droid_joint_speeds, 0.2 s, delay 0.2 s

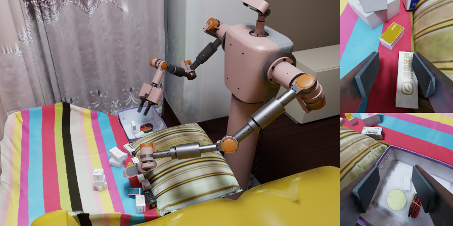R joints 119 -66 -105 -101 40 82 -3, 515 -262 119, 55 34 -76, 46 -89 -6, 42. L joints -142 -92 135 -31 -78 61 77, 656 103 41, 5 -69 -73, -99 -10 2, 43. Camera 863 1184 1122, -28 -78 -56, -94 33 0

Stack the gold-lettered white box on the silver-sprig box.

[-0.02, 0.04, 0.00, 0.00, 0.07, -0.10, -0.10, 0.47, 0.00, 0.00, -0.02, -0.01, 0.01, 0.01, 0.00, 0.47]
